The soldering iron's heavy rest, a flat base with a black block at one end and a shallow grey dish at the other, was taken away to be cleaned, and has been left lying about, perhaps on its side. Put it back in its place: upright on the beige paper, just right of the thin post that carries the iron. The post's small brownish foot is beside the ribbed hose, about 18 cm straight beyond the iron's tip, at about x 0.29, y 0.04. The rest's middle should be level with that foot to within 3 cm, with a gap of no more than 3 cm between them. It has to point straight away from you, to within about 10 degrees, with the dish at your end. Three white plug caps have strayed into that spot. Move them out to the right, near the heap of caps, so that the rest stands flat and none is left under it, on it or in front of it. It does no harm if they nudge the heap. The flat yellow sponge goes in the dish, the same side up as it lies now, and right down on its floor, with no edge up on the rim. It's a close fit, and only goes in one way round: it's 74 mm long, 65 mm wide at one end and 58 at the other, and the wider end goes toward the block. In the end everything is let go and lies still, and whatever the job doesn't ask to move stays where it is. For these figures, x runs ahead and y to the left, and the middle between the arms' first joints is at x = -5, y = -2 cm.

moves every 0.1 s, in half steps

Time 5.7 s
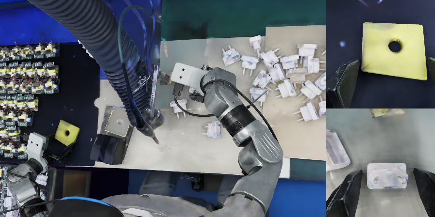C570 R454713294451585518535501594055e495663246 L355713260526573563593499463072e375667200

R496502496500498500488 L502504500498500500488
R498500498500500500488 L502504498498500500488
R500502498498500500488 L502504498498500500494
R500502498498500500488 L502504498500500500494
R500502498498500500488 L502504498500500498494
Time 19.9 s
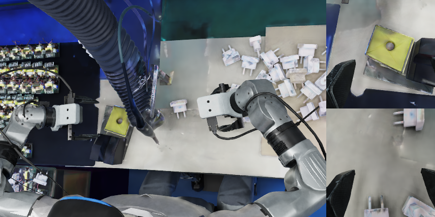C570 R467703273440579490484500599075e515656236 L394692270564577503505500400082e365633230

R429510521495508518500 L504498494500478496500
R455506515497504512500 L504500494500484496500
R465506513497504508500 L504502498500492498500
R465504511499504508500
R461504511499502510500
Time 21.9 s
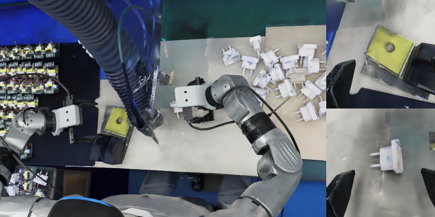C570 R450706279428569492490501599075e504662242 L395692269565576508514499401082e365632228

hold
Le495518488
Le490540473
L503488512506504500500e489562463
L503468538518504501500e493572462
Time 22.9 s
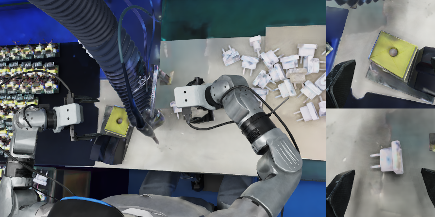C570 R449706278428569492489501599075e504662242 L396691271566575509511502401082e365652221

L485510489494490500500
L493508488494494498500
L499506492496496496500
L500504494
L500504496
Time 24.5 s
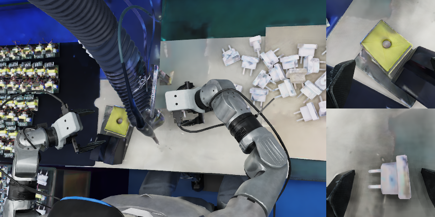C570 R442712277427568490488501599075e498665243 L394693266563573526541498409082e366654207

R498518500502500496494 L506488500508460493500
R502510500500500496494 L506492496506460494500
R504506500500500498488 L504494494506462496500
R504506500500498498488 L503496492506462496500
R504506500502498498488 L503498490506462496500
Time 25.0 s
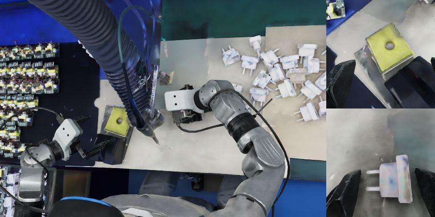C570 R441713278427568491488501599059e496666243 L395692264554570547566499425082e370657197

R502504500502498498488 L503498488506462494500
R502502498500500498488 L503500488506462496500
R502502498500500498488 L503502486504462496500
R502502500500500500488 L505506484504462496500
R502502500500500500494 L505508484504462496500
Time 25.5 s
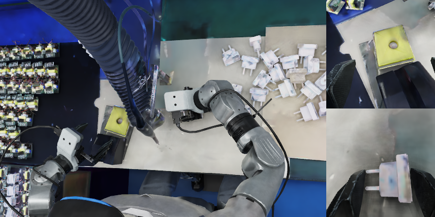C570 R441713277428568490488501599050e497666243 L394693262539565565586500448082e377661187

R506490500500500500494 L505510484504466498500
R508480501500500500494 L507510483502472498500
R506474500500500500504 L509510485502478498500
R500480500 L509508489500488498500e511490481
R502480502 L507508489500490498500e505486484
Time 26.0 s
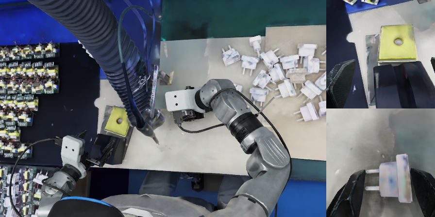C570 R443711277429570491487500599050e499665243 L394694260526564573594501466082e384662181

R504482504 L509506491500490498500
R508480503 L511506491502486496500
R508480503 L513506489502486496500
R508480503 L511510487500486496500
R504484504 L509506491502492498500
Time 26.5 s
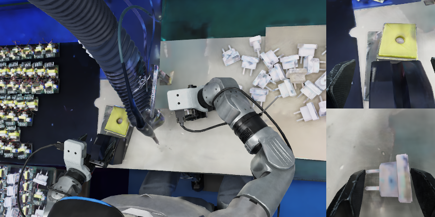C570 R445708277429570490487501599050e501664243 L394695259519562576597500476082e387662179

R500488504 L510504493e497486492
R498492504 L510504495e492486495
R498492504 L510504495
R498492504 L512504495
R498494504 L512504495
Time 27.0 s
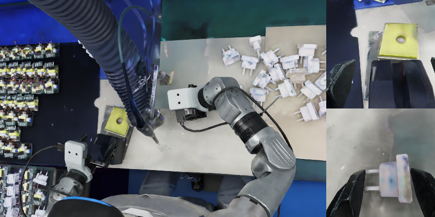C570 R445708278429569490488501599051e501663243 L394695258518562577597501477082e387660178

R498494504 L508502495
R498496502 L504502498
hold
hold
hold
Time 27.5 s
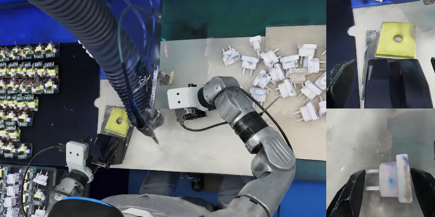C570 R445707278428569491488501599051e502663242 L395695258518562576597500476082e387660177

hold
R527494488500506500490 L502510496
R554488476500510500490 L501522492
R568484467500514500490 L501530488498498500500
R536486477500508502490 L499522492
R537484479502508504490 L500520494
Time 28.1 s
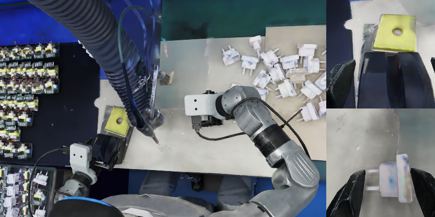C570 R456705273428570496495501600051e511661235 L395699257518562576597499478082e389660176

R550486476500510502490 L498524496
R570484467500514500490 L498528494e498496498
R543486481502508502490 L498520496e494494500
R541486481502508504490 L500514496
R555488480502512502490 L500512498
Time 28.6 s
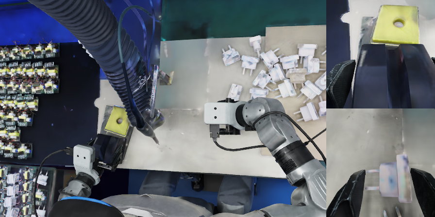C570 R468703268429570502504502600051e519658226 L395703256519562576597499477082e388660176

R574490472500516500490 L498514498
R547488484502510502490 L498512498
R547490486502510502490 L498506500500500502474
R561494481502512502490 L500502500502500502474
R580498474500516500490e514480449 L498500500502500502484
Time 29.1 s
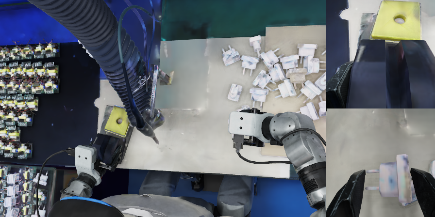C570 R482702262429570508513502599051e524652217 L395705256518562576597499478072e389660176

R553496486502510500490e507490465 L500500500500500502485
R558500494502512500490 L498502500500500502485
R572506494502516498490
R589512487500522498490 Le490494503
R562506493500516498490 Le488492503
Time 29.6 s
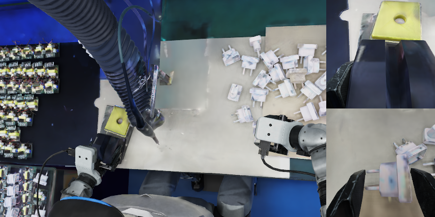C570 R495702260430569517524501597051e525651211 L395705256518562577597500477072e389660176

R550520518500520500490
R547536539500528502490
R547542537498530500490
R535552509494518496490
R522556496494508494490
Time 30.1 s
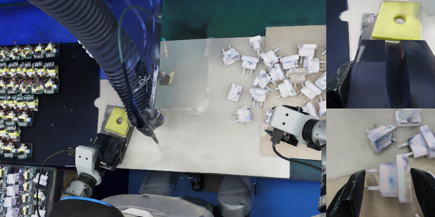C570 R501708268431567529538499592050e522656214 L395705256518562577597501476072e388659176

R513544491494504496514
R511526485494500496514
R511512483494500496510 L498492498
R509508485 L498484498
R511492485 L498476500
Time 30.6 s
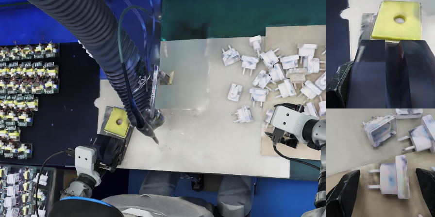C570 R502710268432567529539500592063e521658215 L395704255518563575597500477072e387658176

R515478483 L500470504e482480499
R515474487 L501474508e482482501
R511480491 L505476512508502497490
R511486491 L505480514508500497490
R511488491 L503480514508500497490
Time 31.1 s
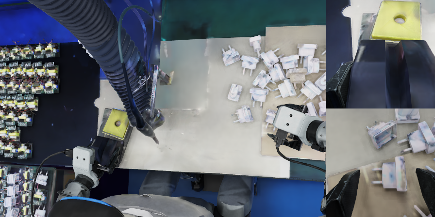C570 R503705267432568528538500592063e523654213 L395703254517565574598500478072e385656176

R511488491 L503482512508500499490
R511492491 L503484512508502499490
R511496491 L505486510508502499490
R510500493 L503490508
R509504491 L502494504
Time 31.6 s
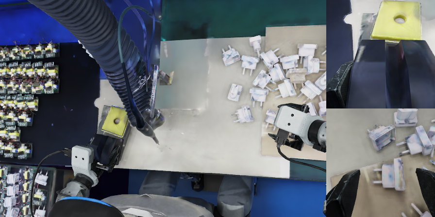C570 R504703267432567528538500592063e524653212 L395701255517563576597500478072e385656176

R509504491
R509504491
R510504493
R508504495
R506504498
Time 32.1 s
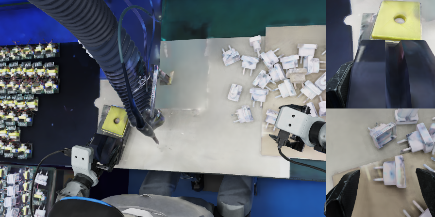C570 R504703266432568528539501592063e524652212 L395701255517562576597500477072e385656176

R504502498
hold
hold
hold
hold
L501500492500516500490
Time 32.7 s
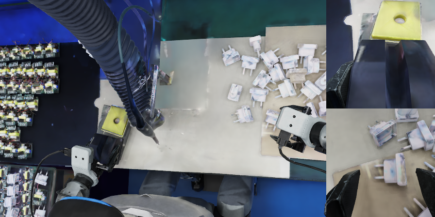C570 R505704265433569528539501592063e524652212 L395701255518562576597500477072e385655176

L503500486500530500490
L504502480500542500490
L503502482500542502490
L502502480500544502490
L502502480500544502490
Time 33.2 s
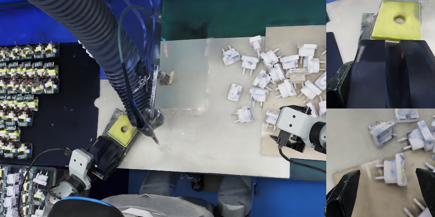C570 R505704265433568528539501592063e524652212 L397701251541562567586500448072e380651178

L502502478500542500490
L502502478500542500490
L502502478500542500490
L502502478498542502490
L502502478498542502490
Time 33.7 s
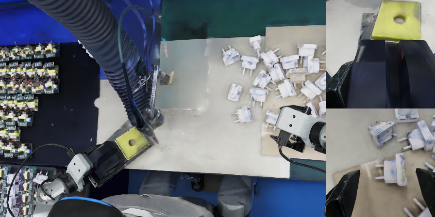C570 R505704265433569528539501592063e524652212 L399701246561562550564500423072e376650182

L502502478498542502490
L506502477500542500490
L510504475498540500490
L518504477498540500490
L522504478496542500490
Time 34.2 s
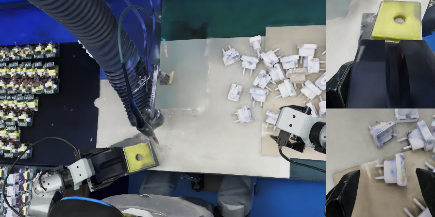C570 R505704265433569528539501592063e524652212 L403700241574561528534501406072e372651187

L545504481496540500490
L561506481496536500490
L577504484496524500490
L579504486494514500490
L557504490494504502490
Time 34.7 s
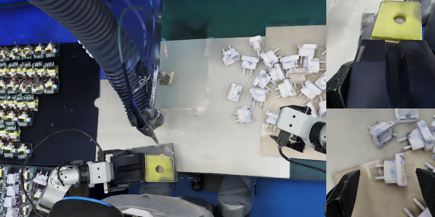C570 R505704265433569528539501592063e524652212 L417700238578561511512501401072e370653192

L555504488
L559506485
L569504485
L569504485
L565504487496500500490
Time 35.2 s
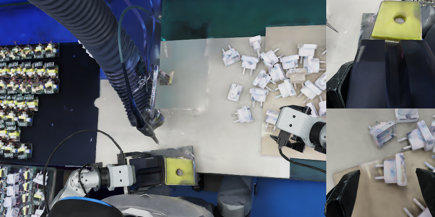C570 R505704265433569528539501592063e524652212 L431700236578562511512502401072e372657194

L565504487496504500490
L565504487494506500490
L567506485492508501490
L567506485492512501490
L565506485494514500490
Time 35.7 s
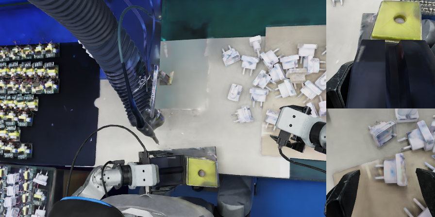C570 R505704265433568528539501592063e524652212 L445700237578562507507503400072e376668202

L561506483492516503490
L561506483492518503490
L555506488492518503490
L549508488494518502490e546536545
L540512499494512504490e543528537
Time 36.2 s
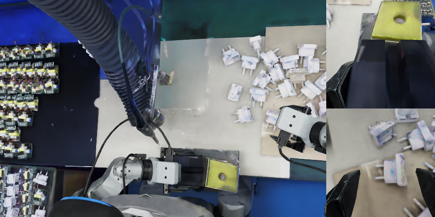C570 R505704265433568528539501592063e524652212 L458700236579561497495501400072e385678213

L537510507494508502490
L527512518496498502490
L520516523496490502490
L513518519496488502490
L509518515500492502490
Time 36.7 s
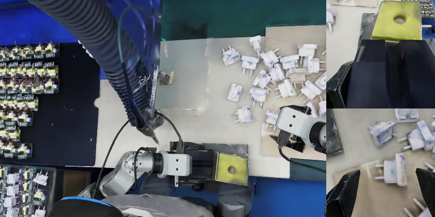C570 R505704265433568528539501592063e524652212 L462703240579562498498499400072e390681216

L507516510
L506512504
L506508500500500500514
L504504498498500500511
L502506498498500502509
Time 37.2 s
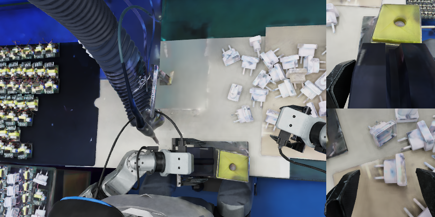C570 R505704265433568528539501592063e524652212 L463704242579561500499501400082e391681216

L498510498
L498510498
L498510496496498504500
L500488496496500496500
L504464498497500488500
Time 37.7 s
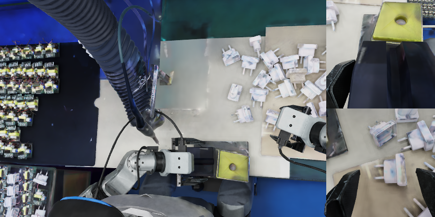C570 R505704265433568528539501592063e524652212 L463703242580560500500501400082e391681216

L506444498498502476500
L508438495498504472500
L506456498498504480500
L502478498499504490500
L502492496
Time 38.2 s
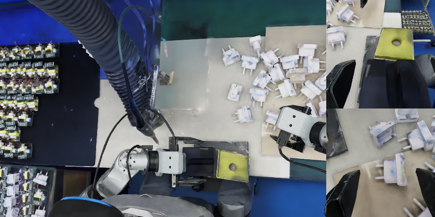C570 R505704265433568528539501592063e524652212 L464695242587550499499500400082e391681214

L502496498
hold
hold
R494494494500484498500 L497498486
R487488487500468496500 L496498474500504500500
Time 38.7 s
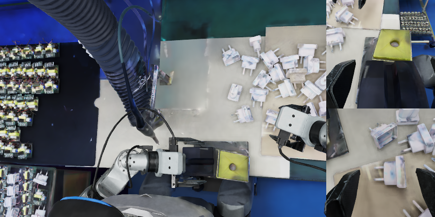C570 R504702266431568525535501594063e524652213 L464694240587549497498499400082e390681213

R483486481500456494500 L486496469
R484490475495454492500 L478498474
R480490475495454492500 L468498480
R478492474495454492500 L465496489
R476494476497454492500 L459496491
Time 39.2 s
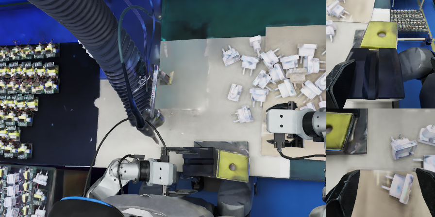C570 R499698263429571501502500600063e524651219 L458695235587550496497499400082e384677207

R470492478499454492500 L459496493
R464494479498454494500e498486530 L456494495
R458494479498452494500e499484534 L454496496
R454496477498452496500 L448498498500498502500
R450498476498454496500 L448498500
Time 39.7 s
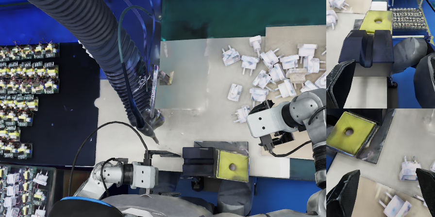C570 R491695260436574479468499595063e523649226 L448695234587550497497499400082e377669200

R448498480498454496500 L444498502502496502500
R448496482500452494500 L442500502
R451496484500452494519e485490543 L434500507502494504500
R453494484501454492519e483484545 L429498510502492506500
R456496479500456494510 L421498516503486510500
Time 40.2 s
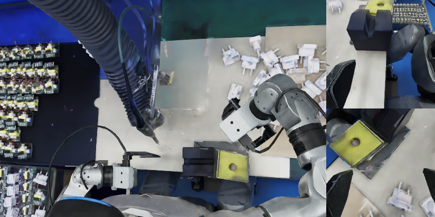C570 R480693258450577460438500578081e520648234 L434695234585552501501499400082e373660194

R454496479498458498500 L415496521501482512500
R467498487498468498500 L435496521503484510500
R473500488500470496500 L434496525501480510500
R471502486502466496500 L428496530501476510500
R469500488502468498500 L432498527499478508500
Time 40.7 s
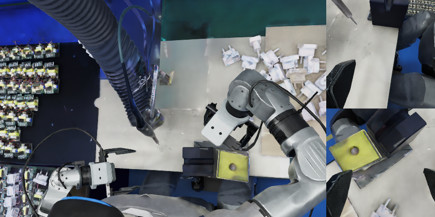C570 R472692256462578450421500561081e515647241 L420694238580558512516499401082e372654189

R473502488502468496500 L430496531501476508500
R475504488502468496500 L428494532499476508500
R475504490502468498500 L430494529499476508500
R473508488502464498500 L453496520498484506500
R469510488504460498500 L475500510498492504500
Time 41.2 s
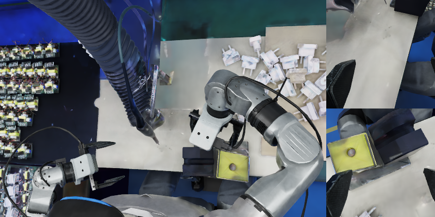C570 R466692254476579444408500540081e510646248 L409693243576561523529500404082e372652188

R479508492502470498500 L488500503
R483510493504474496500 L490502501
R483510493504474496500e468486525 L490500501
R477508492504470498500e462484527 L490500501
R490508495502480498500 L492500501
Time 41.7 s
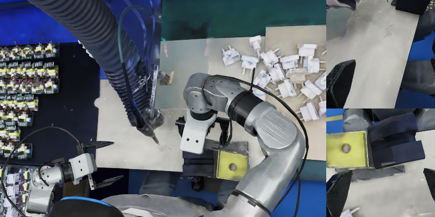C570 R462693253489581442402501520081e503644253 L408693244575562523529500404082e372652188

R489506493500484500500 L494502500
R488506495502482500500 L498502500
R484506495502478500500e467486521
R486506497504476498500e463480521
R490506497502482498500
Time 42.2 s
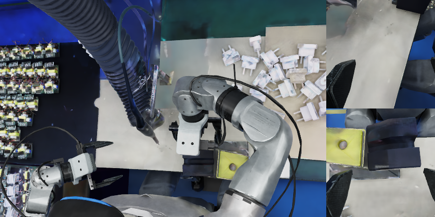C570 R459694251496582442400500507081e498642256 L407693244575562523530500405082e372652188

R494506494500490498500
R496502498
hold
hold
hold
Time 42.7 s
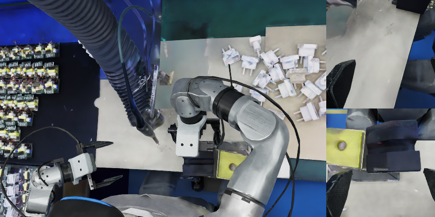C570 R459695251498581442400501505081e497642257 L407693244575562523530500405082e372652188

hold
hold
hold
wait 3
R493518485
R488534469500498500500
